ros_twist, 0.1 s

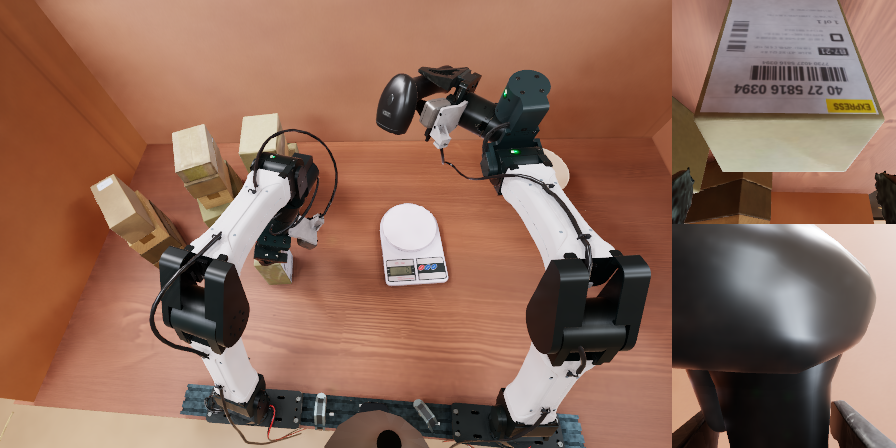R 534 -73 390, 58 81 7, 19 -22 96, 55. L 320 247 156, -8 46 -88, -99 -11 3, 91. Camera -3 3 822, 49 12 -86, 7 -99 -9

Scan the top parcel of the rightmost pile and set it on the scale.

right_twist: {linear: {x: 0.000, y: 0.000, z: 0.000}, angular: {x: 0.00, y: 0.00, z: 0.00}}
right_gripper: {position: 0.015}
left_twist: {linear: {x: 0.000, y: 0.017, z: 0.008}, angular: {x: 0.00, y: -0.19, z: 0.00}}
left_gripper: {position: 0.092}
